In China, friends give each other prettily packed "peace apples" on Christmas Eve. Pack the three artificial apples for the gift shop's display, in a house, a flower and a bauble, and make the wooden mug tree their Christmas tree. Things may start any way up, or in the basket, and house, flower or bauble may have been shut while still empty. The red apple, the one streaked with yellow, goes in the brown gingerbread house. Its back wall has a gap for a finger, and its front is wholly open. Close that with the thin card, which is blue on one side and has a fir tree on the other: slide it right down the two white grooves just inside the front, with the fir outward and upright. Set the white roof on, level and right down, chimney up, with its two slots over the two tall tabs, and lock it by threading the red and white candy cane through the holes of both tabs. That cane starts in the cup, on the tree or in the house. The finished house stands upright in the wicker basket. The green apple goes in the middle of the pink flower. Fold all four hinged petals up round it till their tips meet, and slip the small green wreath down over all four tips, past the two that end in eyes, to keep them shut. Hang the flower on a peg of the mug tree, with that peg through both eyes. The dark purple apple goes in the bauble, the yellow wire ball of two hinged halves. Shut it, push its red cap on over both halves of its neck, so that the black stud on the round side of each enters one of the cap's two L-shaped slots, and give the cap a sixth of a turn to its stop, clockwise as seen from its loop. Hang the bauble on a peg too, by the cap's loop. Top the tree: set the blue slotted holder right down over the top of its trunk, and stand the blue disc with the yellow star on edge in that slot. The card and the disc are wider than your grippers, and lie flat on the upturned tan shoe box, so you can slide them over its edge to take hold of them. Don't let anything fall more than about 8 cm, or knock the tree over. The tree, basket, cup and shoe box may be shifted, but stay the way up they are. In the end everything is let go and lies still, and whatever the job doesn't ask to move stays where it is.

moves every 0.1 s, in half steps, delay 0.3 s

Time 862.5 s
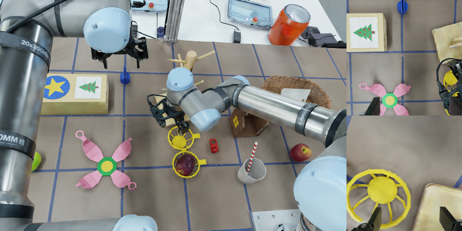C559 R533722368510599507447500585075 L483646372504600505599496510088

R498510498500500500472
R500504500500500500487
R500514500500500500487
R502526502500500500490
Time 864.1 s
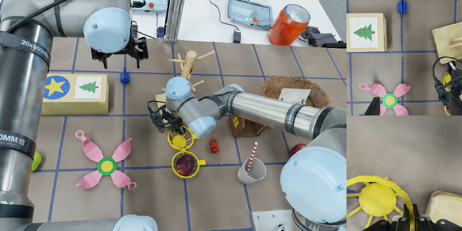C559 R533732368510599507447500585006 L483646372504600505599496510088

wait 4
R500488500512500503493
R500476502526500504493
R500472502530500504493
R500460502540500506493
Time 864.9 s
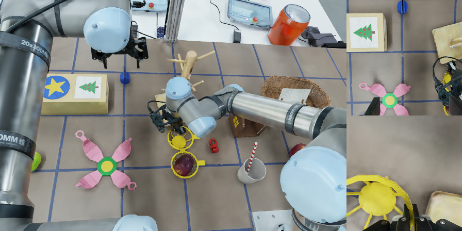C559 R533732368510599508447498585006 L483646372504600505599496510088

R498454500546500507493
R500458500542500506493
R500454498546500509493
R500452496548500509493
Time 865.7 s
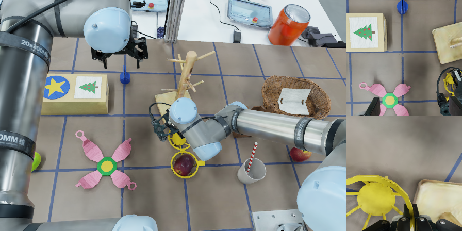C559 R533724369505592539448470580006 L483646372504600505599496510088

R501456484546500509493
R503456482548500509493
R503460482544500509493
R503460480546500509493
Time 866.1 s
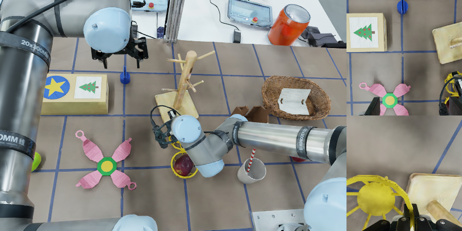C559 R534719367502583556449452572006 L483646372504600505599496510088

R503460476546500507493
R503464478542500506493
R504464474544500507493
R506464470546500509493
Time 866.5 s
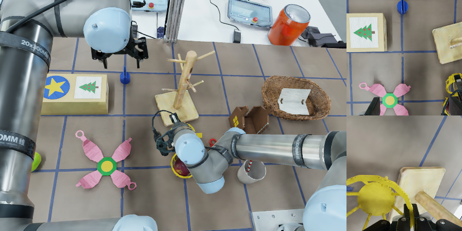C559 R534714365500570571451438561006 L483646372504600505599496510088

R506468472542500508493
R506470468546500509493
R506470466548500509493
R506474468542500506493
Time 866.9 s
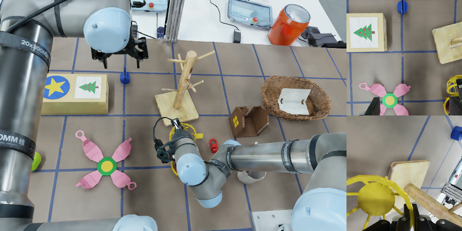C559 R534711363498558582453428550006 L483646372504600505599496510088

R506480472534500506493
R505484478526500504493
R503488482520500503493
R503492486514500503493
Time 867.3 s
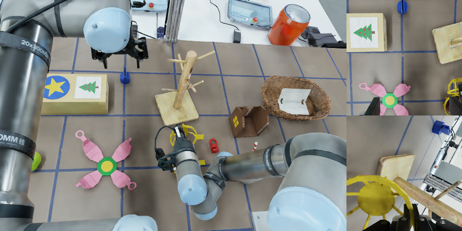C559 R535707359496541591455418535006 L483646372504600505599496510088

R501492490512500503493
R500494492510500503493
R498494492510500503493
R498494492510500503493
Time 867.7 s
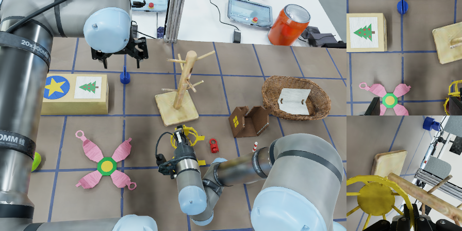C559 R535706357496535594456415529006 L483646372504600505599496510088

R498494492510500501493
R498494492510500501493
R500494492510500501493
R500494492510500503493
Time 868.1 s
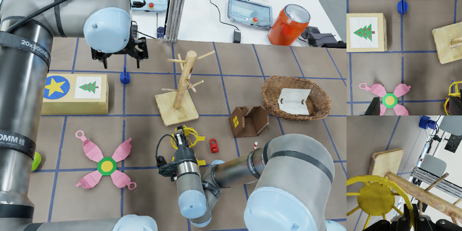C559 R536705356496530595457413526006 L483646372504600505599496510088

R500494492510500503493
R500494494508500502493
R498494494
R498496496
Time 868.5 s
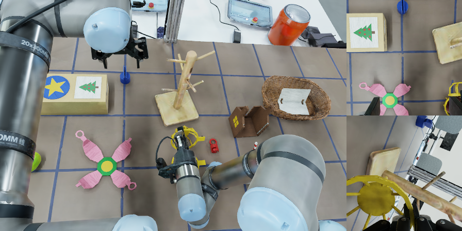C559 R536705355496526596457412522006 L483646372504600505599496510088

R498496498
hold
R498498500500500500518
R498498500500500500518
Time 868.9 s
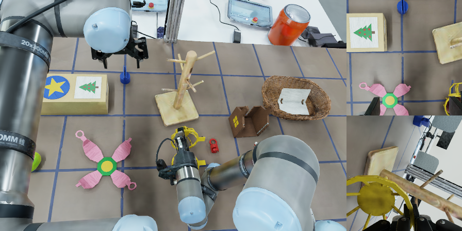C559 R536705355495525597458412521006 L483646372504600505599496510088

R500498500500500500518
R500498500500500500518
R500498500500500500516
hold
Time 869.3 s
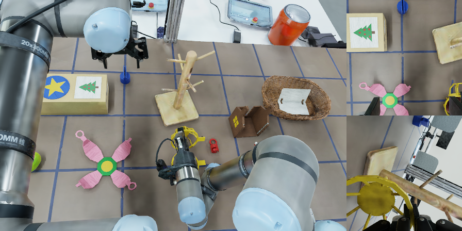C559 R536705355495525597458412521008 L483646372504600505599496510088

hold
hold
hold
hold
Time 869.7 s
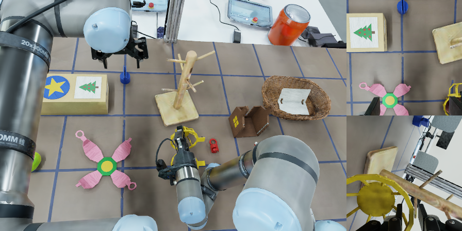C559 R536704355495525597458412521024 L483646372504600505599496510088

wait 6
R500504500486506497500
R500506498470512494500
R500508498459518490500
R502508496449522489500
R504508494445524487500
R506508494441526486500
R506506492441526486500
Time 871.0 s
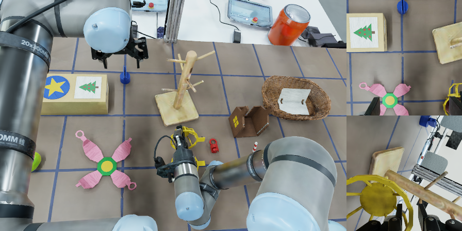C559 R535705355502539592456418536024 L483646372504600505599496510088

R508506492439524486500
R509504490439524486500
R509502490437524486500
R509502490437524486500
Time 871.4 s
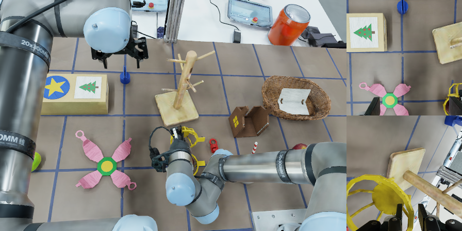C559 R535706355513558581457430557024 L483646372504600505599496510088

R507500490437524488500
R506500492452518491475
R504498494468512494475
R504496496482506497475
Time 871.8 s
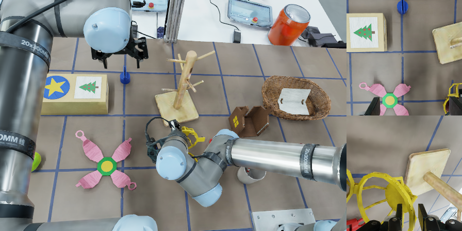C559 R536708354525577558460453579024 L483646372504600505599496510088

R502496498492504498490
R500496500496502500483
R500498500498502500491
R498498500500500500491
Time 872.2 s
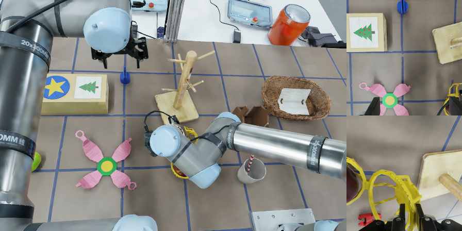C559 R537708353528582549462462585009 L483646372504600505599496510088

R498498500500500500491
hold
hold
hold
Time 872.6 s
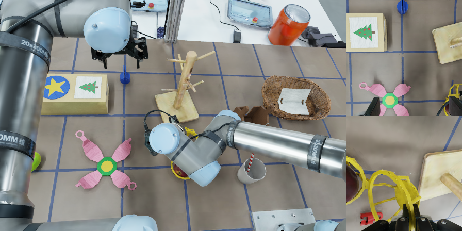C559 R537707353529583548463463585009 L483646372504600505599496510088

hold
R501496490514500503491
R503492480528500504491
R505492480528500504491
R506490472536500504491
R506490466540500504491
R506492472534500504491
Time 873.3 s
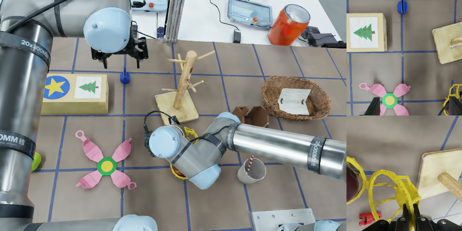C559 R536706351528579555463456582009 L483646372504600505599496510088

R506492468538500504491
R506496464542500504491
R506498470534500504491
R506498466538500504491
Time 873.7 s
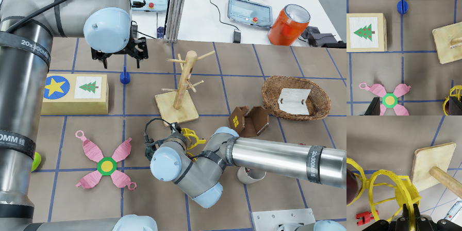C559 R537705348526570567464443574008 L483646372504600505599496510088

R506500464542500504491
R506500470534500504491
R505502478524500501491
R505502486514500501491
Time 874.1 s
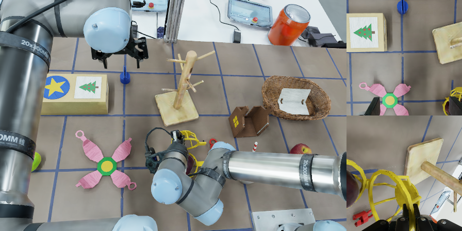C559 R537704345525560576465432565008 L483646372504600505599496510088

R502504492506500500514
R502504496502500500513
R502504498500500500513
R502504498500500500513
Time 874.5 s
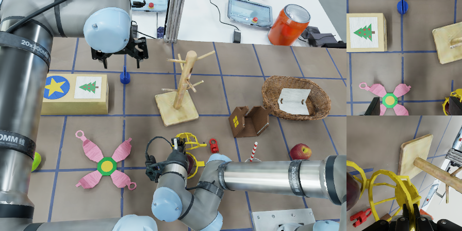C559 R538704342524552582466425557008 L483646372504600505599496510088

R502504500500500500512
hold
hold
hold
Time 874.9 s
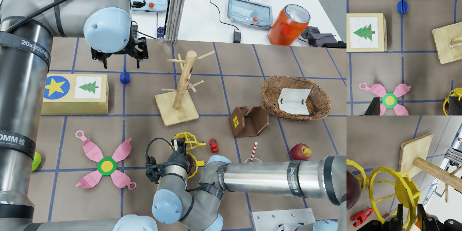C559 R538704342524552582466425557021 L483646372504600505599496510088

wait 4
R501506490496504504500
R503512480492506508500
R506518470487508509500
R506518468487508511500
R506516462487510513500
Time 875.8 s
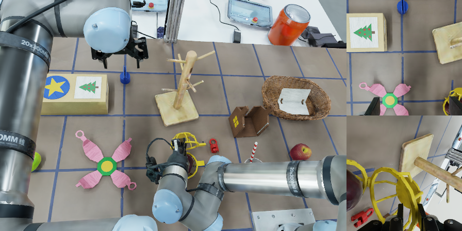C559 R538705341525553581468426559021 L483646372504600505599496510088

R506514458485510513500
R505514454485512515500
R505512452483512515500
R504510458485510513500
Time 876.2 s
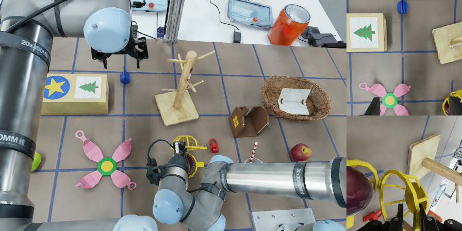C559 R539707337525559577474428564021 L483646372504600505599496510088

R502512458485512513500
R502514458485512515500
R503516456483512515500
R501516454483512517500
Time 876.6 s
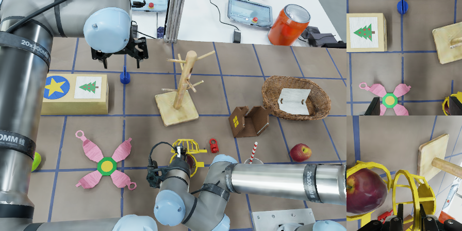C559 R539709332525565572480431569021 L483646372504600505599496510088

R500512464487510513500
R500516462485510513500
R500518462485512515500
R500522460483514517500
